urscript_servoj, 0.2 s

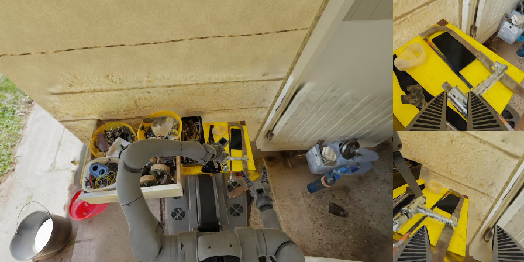R joints -156 6 7 -168 -22 -25 17, 361 -267 102, 93 -1 -38, 12 -93 33, 118. L joints -39 18 128 -115 -140 17 27, 484 -117 83, 36 -38 -85, -74 -68 -1, 38. Camera 5 53 1199, 50 -1 -87, -6 -100 -2
servoj([-2.7187, 0.0989, 0.1145, -2.9389, -0.3753, -0.4289, 0.3023]) # right
rq_move(4) # right
servoj([-0.6765, 0.3173, 2.2375, -2.0136, -2.4388, 0.3022, 0.4792]) # left
rq_move(173) # left

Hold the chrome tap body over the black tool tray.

servoj([-0.6684, 0.3155, 2.2442, -1.9346, -2.2739, 0.4114, 0.2841]) # left
rq_move(159) # left
